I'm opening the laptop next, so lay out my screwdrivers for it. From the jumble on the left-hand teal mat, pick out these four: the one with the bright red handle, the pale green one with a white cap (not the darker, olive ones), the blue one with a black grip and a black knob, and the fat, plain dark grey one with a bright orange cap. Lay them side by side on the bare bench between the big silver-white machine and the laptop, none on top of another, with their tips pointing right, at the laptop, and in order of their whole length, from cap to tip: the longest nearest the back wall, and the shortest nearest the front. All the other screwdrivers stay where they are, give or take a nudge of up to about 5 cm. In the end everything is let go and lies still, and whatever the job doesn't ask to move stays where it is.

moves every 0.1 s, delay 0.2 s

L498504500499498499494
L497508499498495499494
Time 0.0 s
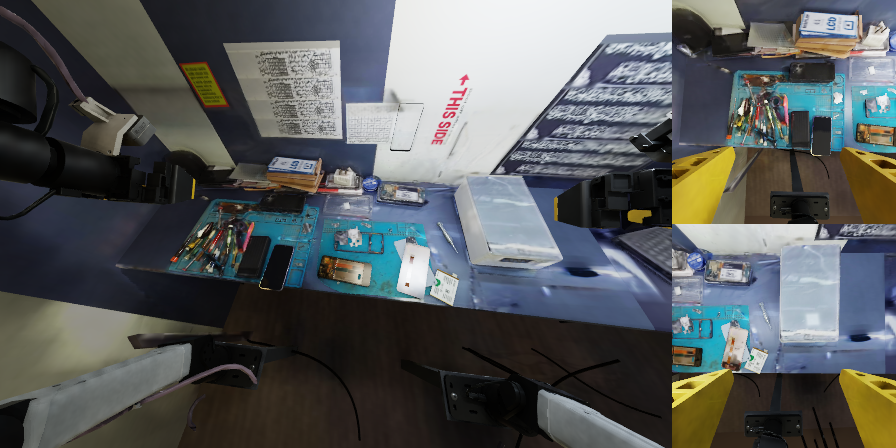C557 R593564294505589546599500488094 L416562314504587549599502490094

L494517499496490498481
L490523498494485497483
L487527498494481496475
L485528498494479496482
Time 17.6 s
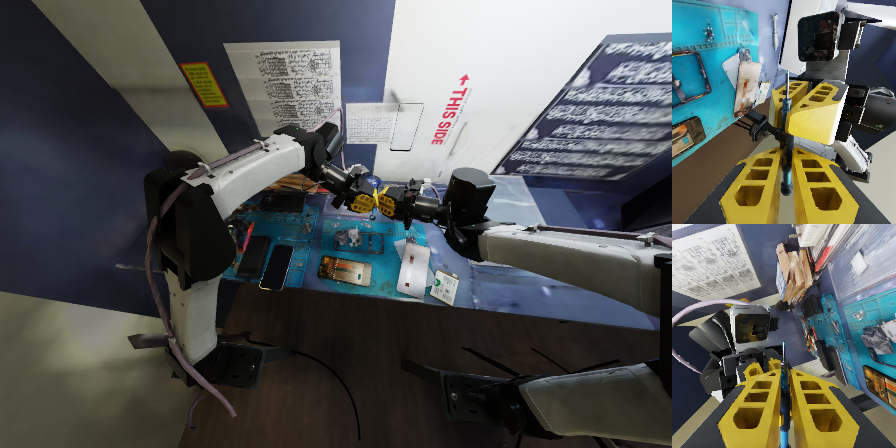C557 R519594331413517547501595468006 L519592322582541460549414515007

R500498500501500500494
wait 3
L501501500500501500527
L501501500500501500527
L501500501501500500518
L502500502
L502500502
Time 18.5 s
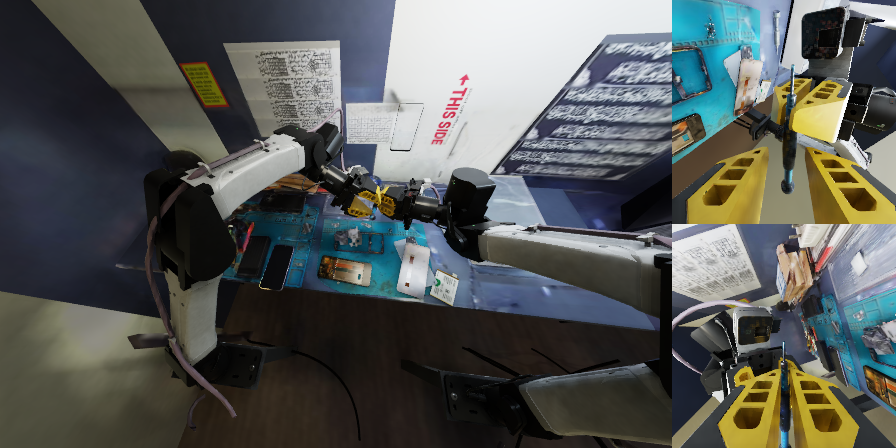C557 R519594331414517547501595467006 L518592321582541459550415516032

L501500501
R504499498 L498499503
R508498496 L496498504
R518497492500501499494 L489495507
R526496487499501499494 L483493510
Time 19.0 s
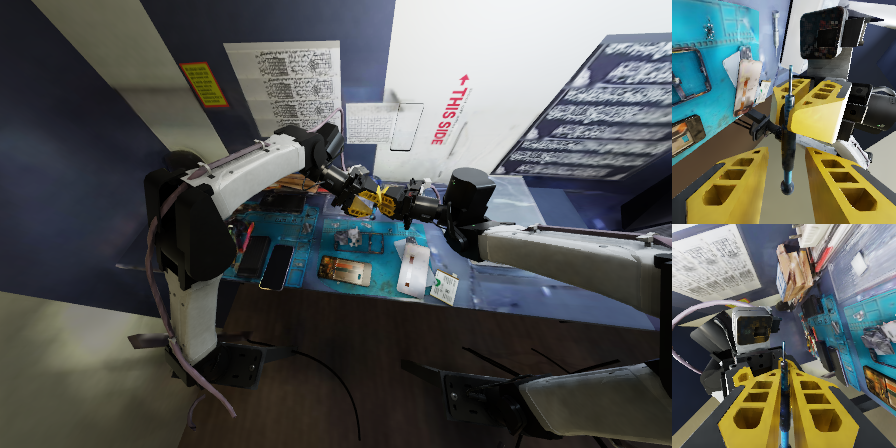C557 R519594331414517547501595468006 L518592321582541459550415515032

R536497484496503497494 L477495513503500500500
R540501482494504495494 L471501516504499501500
R541503483493504493494 L468510515506499503500
R542503484493505492494 L467516511508499506500
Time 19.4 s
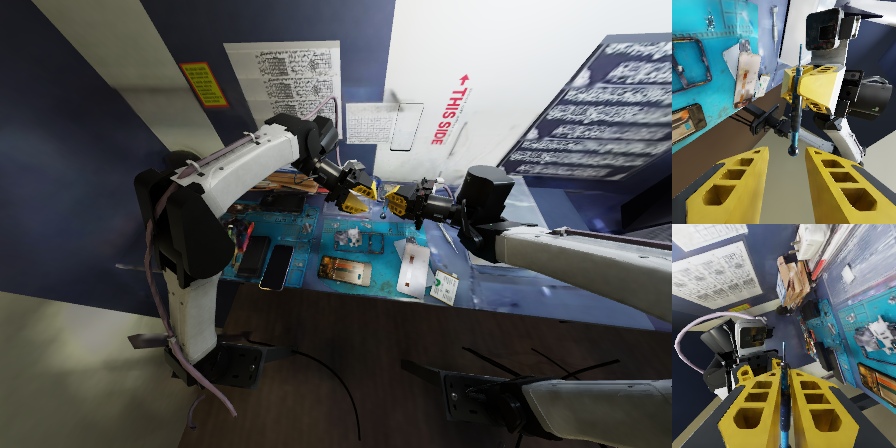C557 R528593329417523551503593463006 L513586321581542459551415515032

R542502486494505492494 L464518507509499508500
R542496489497505492494 L461518503509499510500
R542492493498505491494 L458512501510499511495
R542490494499506490494 L457508500512499511495
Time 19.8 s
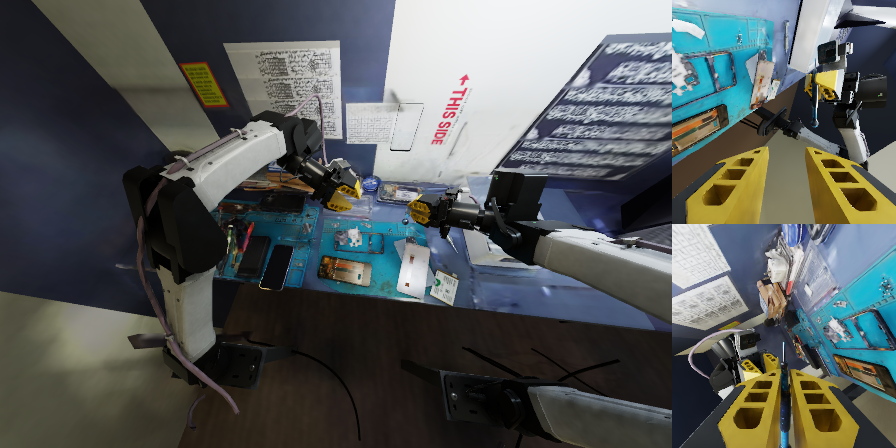C557 R542597324424538552507585448006 L503591324579548462555417510032

R543491495499506490494 L457509499511499511500
R544493495498507489494 L457512499510499512500
R545494495497507489494 L457514499509499512500
R545495495497507488494 L456514499508500513500
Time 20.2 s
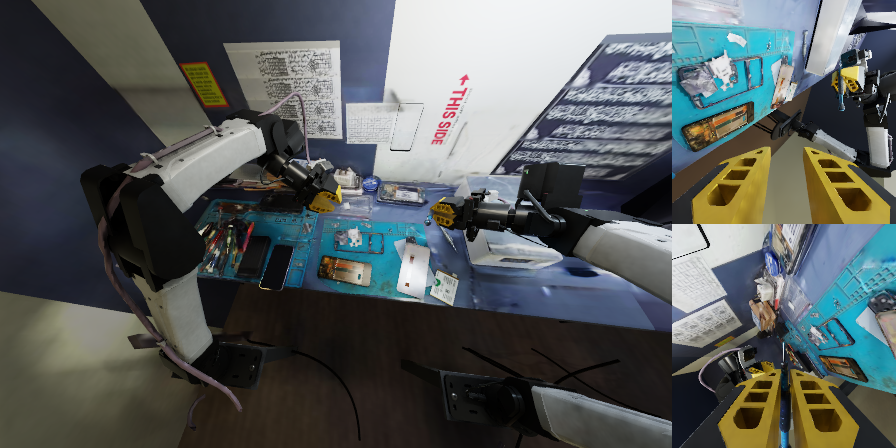C557 R556597321432550553510579439006 L492593324575558469562421502028

R545495495497507488494 L456513498508500513495
R545497495496507488494 L456513498509500513495
R545500494495507489494 L456513497508500513500
R546503494493507489494 L455513497507500513500
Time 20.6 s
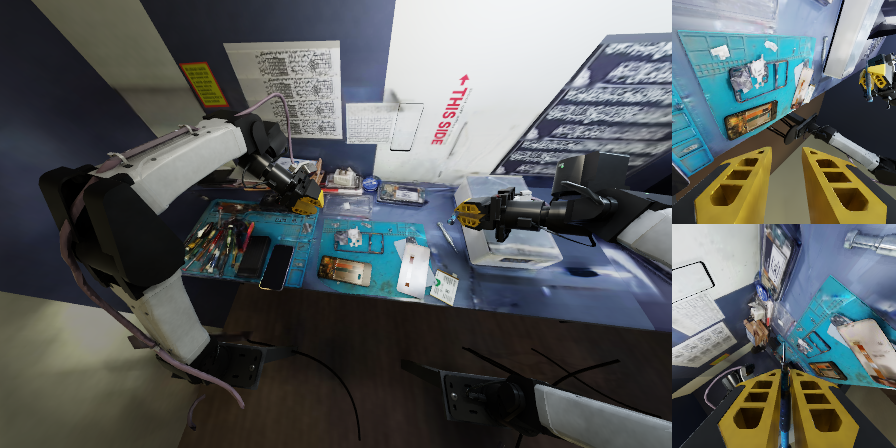C557 R569595319442561554513572432006 L480596324569568475569428497024

R546506494491508489494 L455513498507500514500
R546508493491508490494 L455514497507501514500
R547508493490508490494 L455513496506501514494
R547508492490508490494 L455513496506501514494
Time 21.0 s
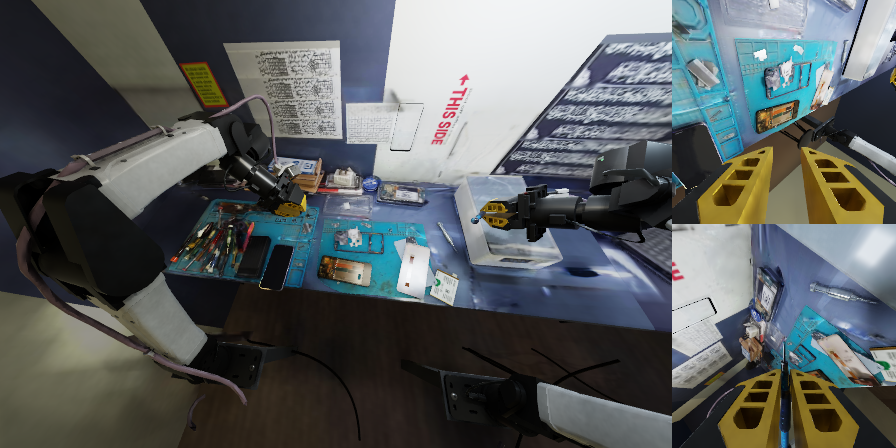C557 R583595317454571553515565425006 L469599324562576481576436492024

R547509492490508490494 L455513496505501514500
R546509490489508490494 L455513495505501515500
R546509489488509490494 L455513495505501515500
R547509489488509490494 L454513494504501515500
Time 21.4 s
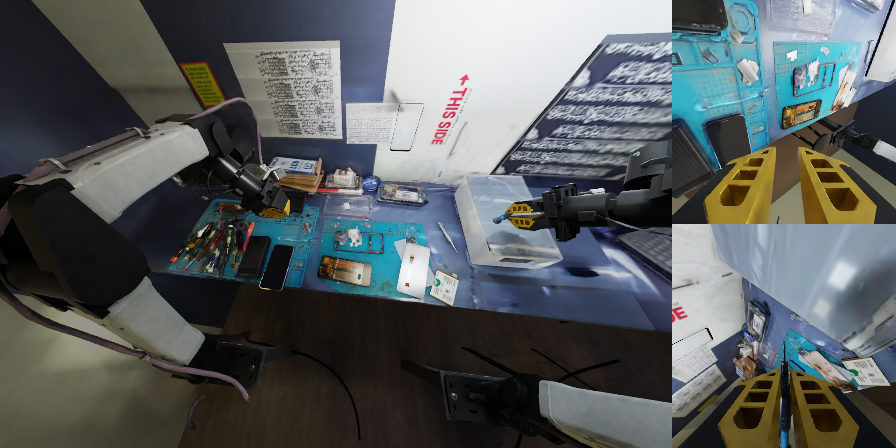C557 R597595315466580549514556418006 L457602324553583485583445488019

R547509489488509491494 L454513495504501515500
R547509488488509491494 L454514495504501515500
R547510487487509491494 L454514495504502515500
R547509486487510491494 L454513496504502515500
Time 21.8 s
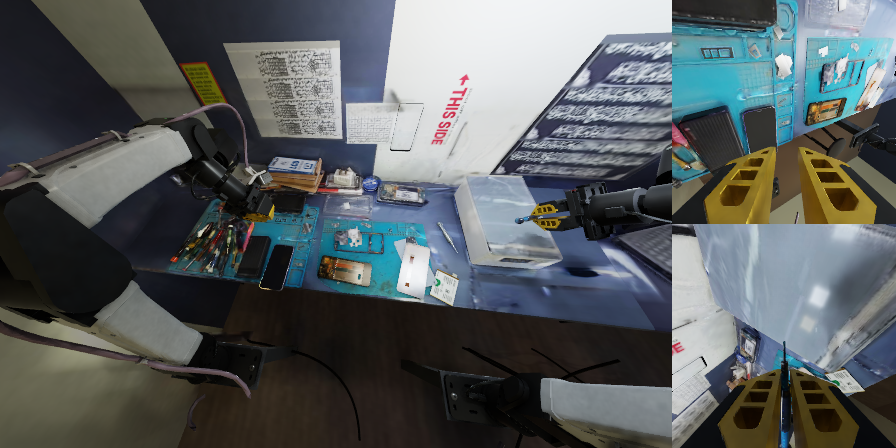C557 R611596313479588543512546412006 L445605324543590489589456486019

R547510486487510491494 L454512496504502515500
R546510485487510491494 L454512495503502515500
R546510485487510491494 L454512494502502515500
R547510484486510491494 L454512494502502515500
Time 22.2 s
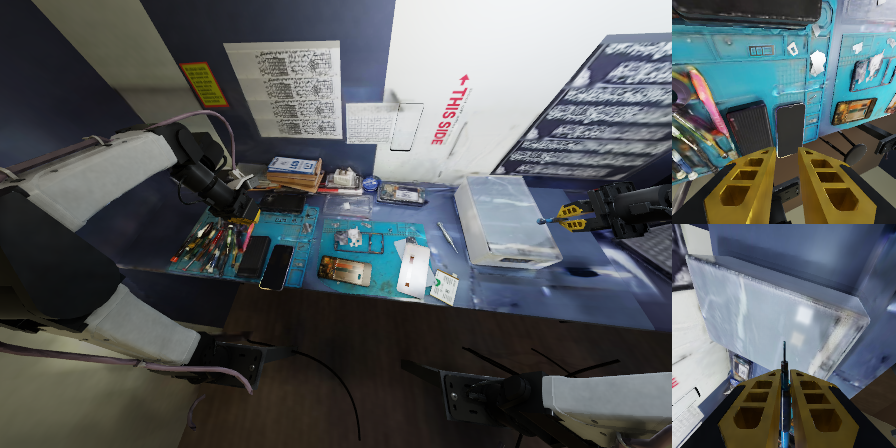C557 R625596311492593535508535407006 L433607324533594493593467483019

R547510483486511491494 L454512494502502515500
R547510483486511491494 L454511493501502515500
R547509482486511492494 L454511492501502515500
R547509482486512492494 L454511492500502515500
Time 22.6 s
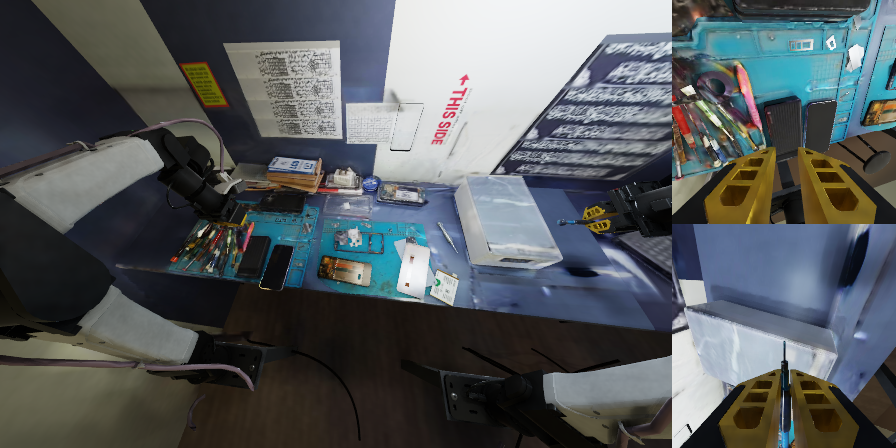C557 R639597308505597525503525403006 L422611324522598496596478480019

R547510482486512491494 L454511491500502515500
R546510481486512491494 L454511492500502515500
R544512482487512492494 L455511491499501514500
R544514483487512493494 L455511490498501512500
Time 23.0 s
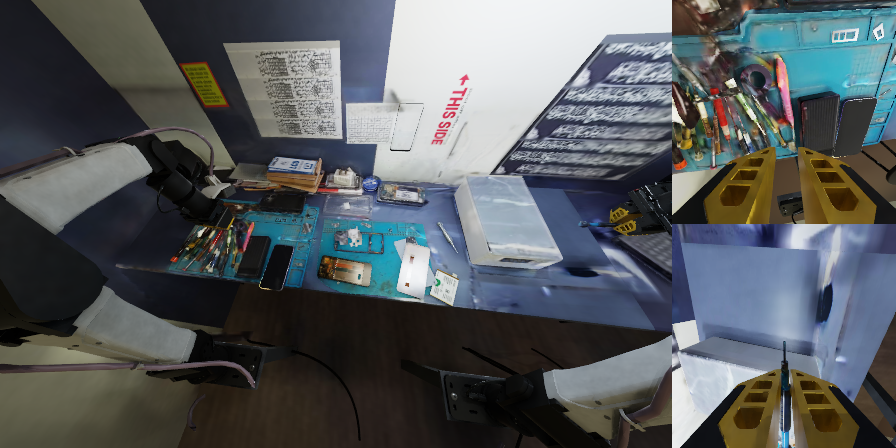C557 R653598306516598513497514401006 L410614324511599499597489478019

R536524489490510495494 L457514490498501510500
R530532495492509497494 L458517490497501508500
R523538501494507499494 L464521489496501506500
R520538503496506500494 L471524489495501504500
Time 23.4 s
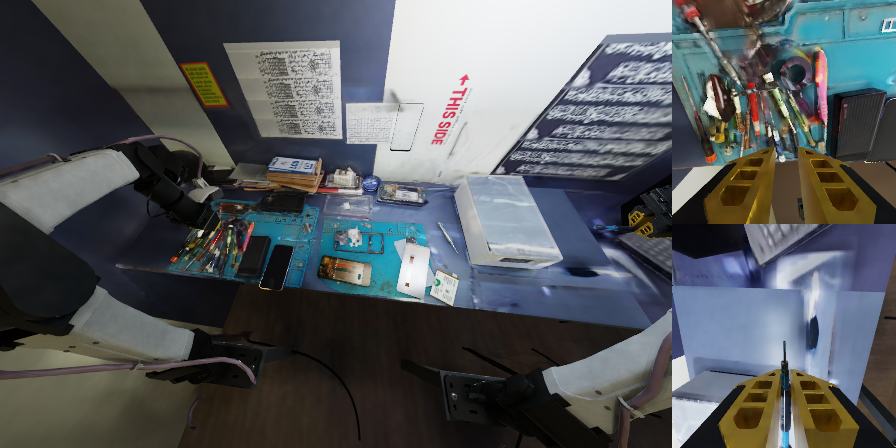C557 R664602305524597504491506401006 L398616324503600502598498478019

R515532501496505501494 L479524489494501502500
R512526500497505501494 L486525489493501502500
R511522500498505501494 L489523490494500502500
R510521500498504501494 L491522489494500501500
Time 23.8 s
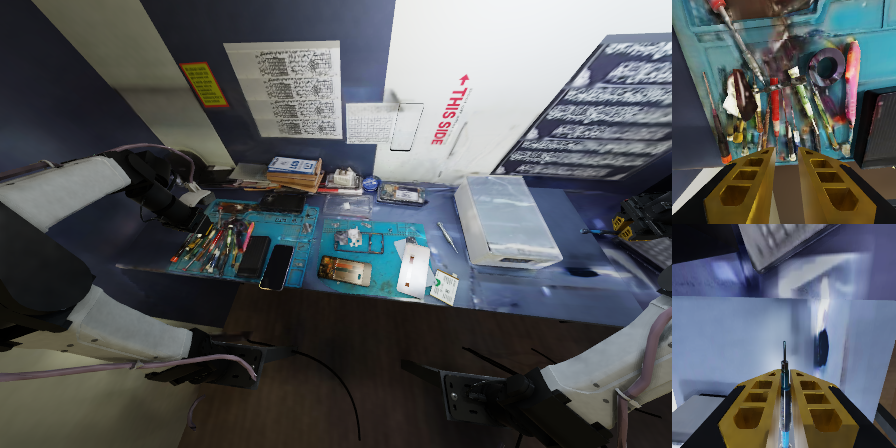C557 R669612308524597501490504401006 L392619324501600504597500477019

R509521499498504501494 L491521489494499501500
R508520498498504501494 L491520489494499501500
R506517496498504501494 L492519489493499502500
R506516496498504501494 L493518489493499502500
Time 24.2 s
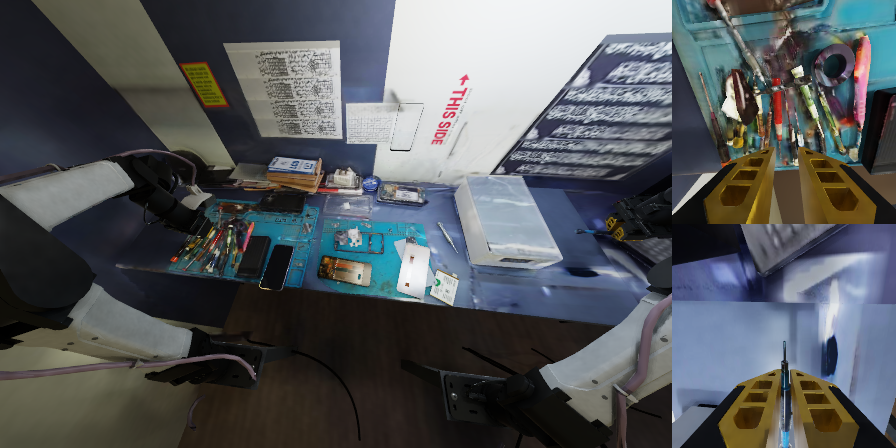C557 R671615310525597502490504401006 L391621324501600504597500476019

R506516496497504501494 L493518490494498502500
R506519497497504501494 L493519490494498501500
R505518496497504502494 L493518490494498501500
R504515495497504502494 L493517489494498501500
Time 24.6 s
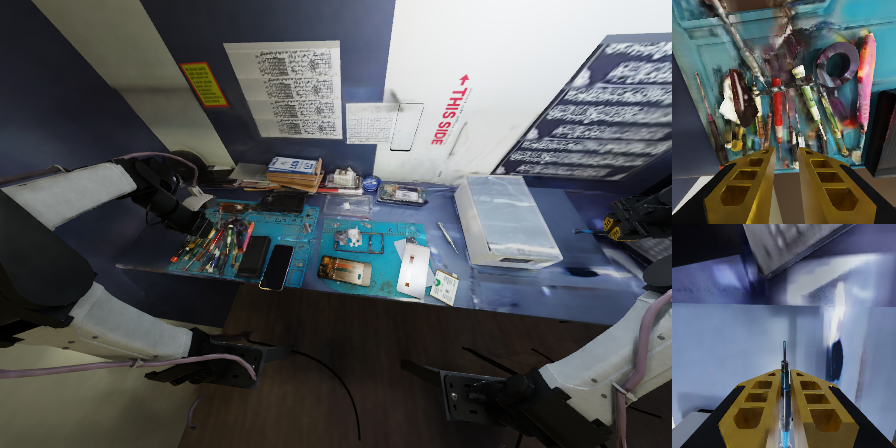C557 R672617311525597502490505401006 L391623324501600504597500476019

R503511494498504501494 L493515489494498502500
R502510493497504501494 L493514489494498502500
R501511492497504502494 L493513490494498502500
R501510492497504502494 L493513490494498501500
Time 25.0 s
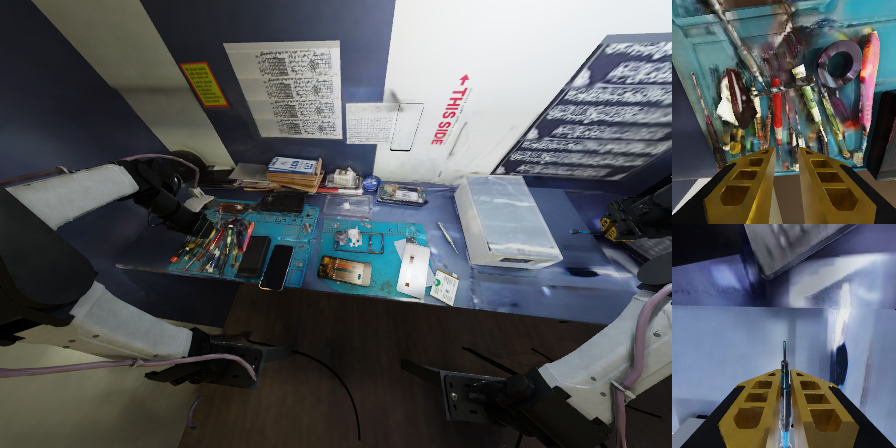C557 R673618312525597502490505401006 L391624324501600503597500476019

R500510493497503502494 L494511491495499501500
R500508493498503502494 L496507494497499501500
R501505495 L498503497
R501503496
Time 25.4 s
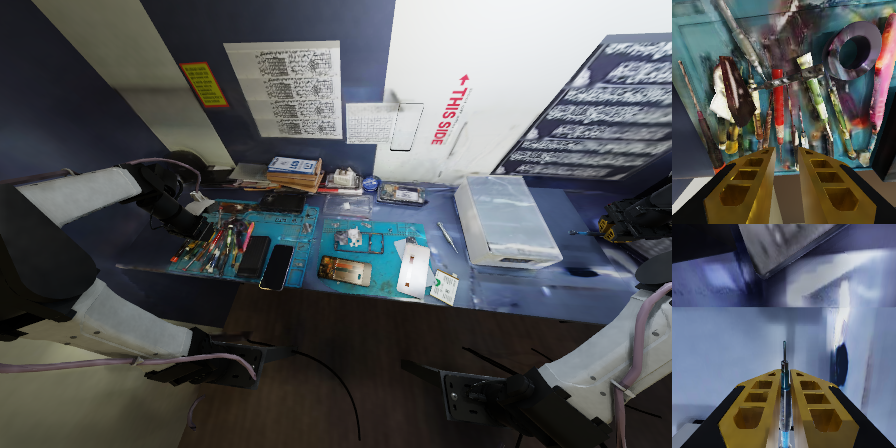C557 R673620311525597500487503401006 L390627322500600499597500477019

R500503497
R499502499
hold
hold
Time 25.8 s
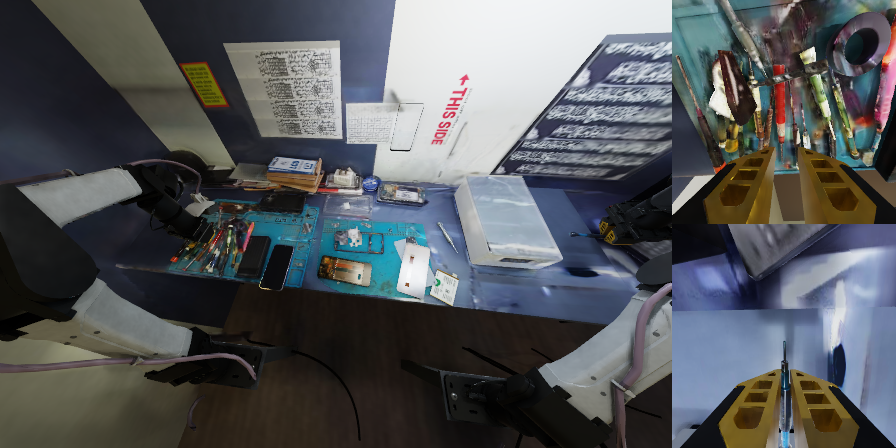C557 R673621310524597499486503401006 L389627321500600498597500477019

hold
R499503500 L500502500
R499506500 L500504499
R499514500 L498510496
R500519501 L497514495
R499520500 L497516493
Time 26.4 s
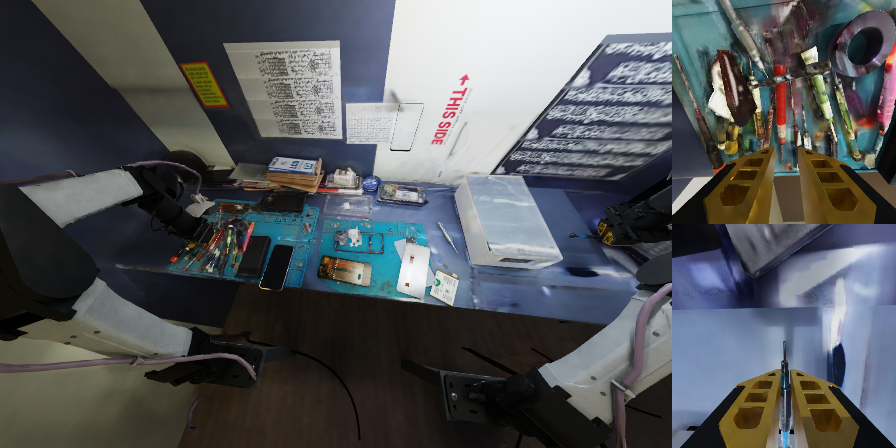C557 R673623310523597499485502401006 L389628321499600499597500477019

R499517500 L498515494
R500508501 L499510496
R501504502 L500508498
R501504502 L500507499
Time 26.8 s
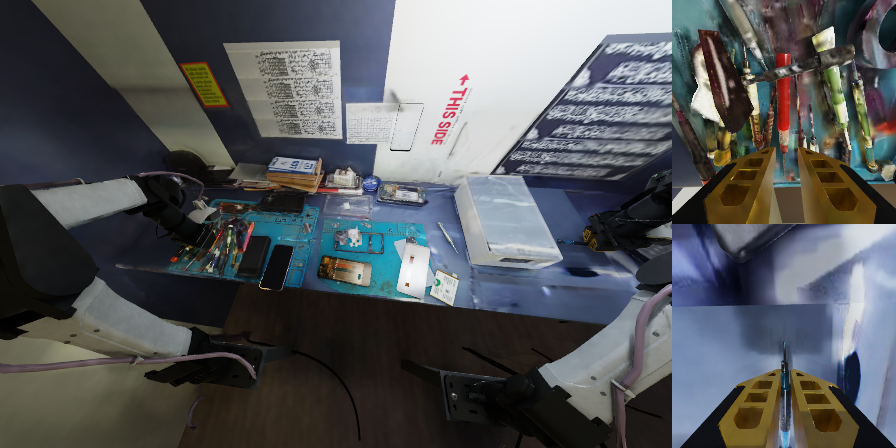C557 R672632310522598497485501401006 L388634319500600498598500478019

R501503501 L500506499
R500502501 L500506499
R502501502 L500507500
L501505500
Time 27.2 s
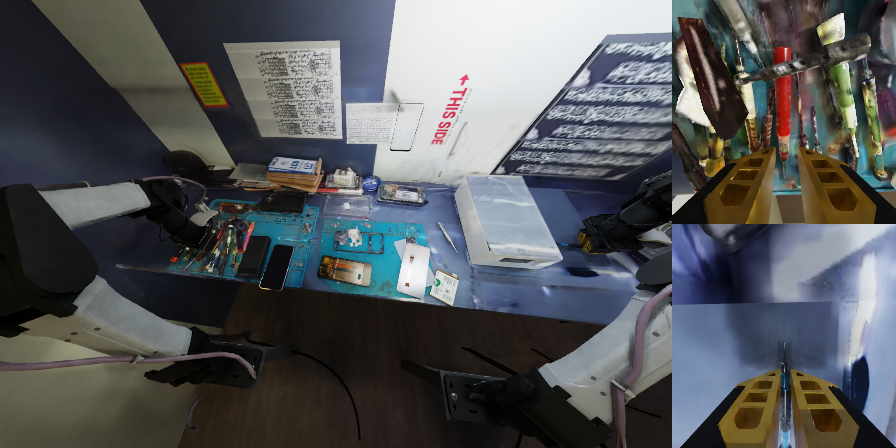C557 R672634310522597498485501401006 L388636319499600498597500478019

R501500502 L501505499
R501501502 L501506500
R501501502 L501507500
R501500501 L501507500
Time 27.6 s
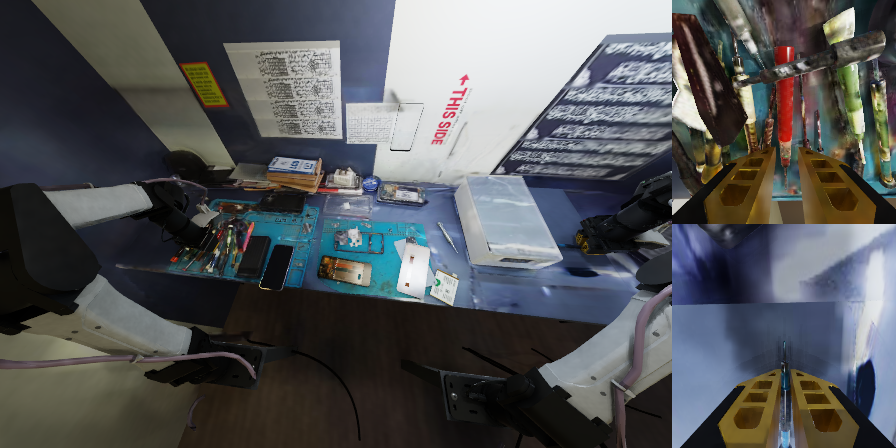C557 R673636310523597498485501401006 L388637319499600499597501477018

R501498502 L501507500
R501498502 L501507500
R501497502 L501507499
R501497502 L501507499
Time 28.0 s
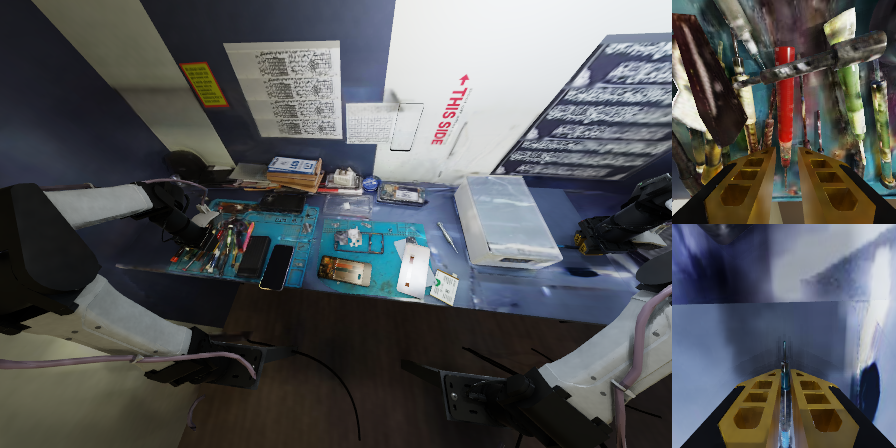C557 R672637310523597498485501401006 L388637319499600499597501477018

R501497502 L501507499
R501497501 L501507500
R501497501 L501507499
R500498500 L501507499
R500498500 L501507499
R500498500 L501507499
